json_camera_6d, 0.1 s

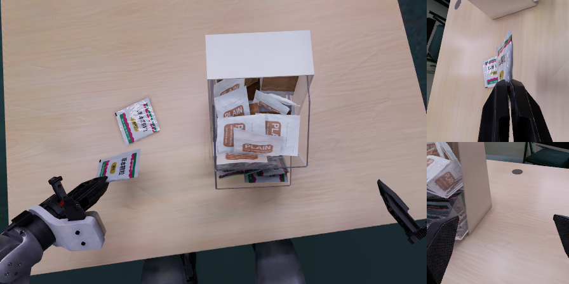R 266 40 525, -49 -76 43, 86 -48 14, 82. L -169 65 600, 55 -51 66, 21 85 49, 2. Camera 715, -1 -19 -98
{"right": {"position": [0.266, 0.040, 0.525], "rotation": [-0.096, -0.441, -0.892, 0.865, -0.481, 0.145], "gripper": 0.082}, "left": {"position": [-0.169, 0.065, 0.600], "rotation": [0.807, 0.134, -0.576, 0.206, 0.849, 0.486], "gripper": 0.002}}

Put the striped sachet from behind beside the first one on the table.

{"right": {"position": [0.265, 0.040, 0.525], "rotation": [-0.096, -0.440, -0.893, 0.864, -0.482, 0.145], "gripper": 0.082}, "left": {"position": [-0.199, 0.049, 0.620], "rotation": [0.870, 0.071, -0.488, 0.237, 0.806, 0.542], "gripper": 0.000}}
